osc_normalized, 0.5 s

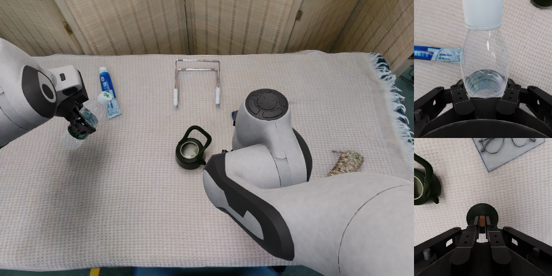R 430 -98 134, 0 1 -100, -9 -100 -1, 10. L 552 354 134, 8 -17 -98, -89 -45 1, 57. Camera 191 -23 852, 41 4 -91, 5 -100 -2

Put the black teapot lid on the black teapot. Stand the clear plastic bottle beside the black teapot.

[0.156, 0.408, 0.073, 0.000, 0.000, 0.000, 0.99, -0.128, -0.148, 0.064, -0.388, -0.202, -0.004, 0.61]
